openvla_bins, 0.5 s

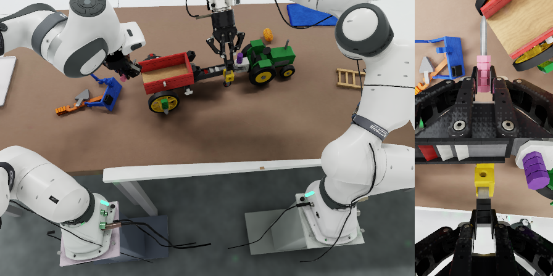R 75 -270 989, 17 89 42, 96 -24 12, 21. L -261 -202 900, -7 20 98, 94 34 0, 18. Camera 914, 0 -44 -90

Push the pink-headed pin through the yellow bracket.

128 128 128 128 128 128 0 173 131 127 130 117 116 0
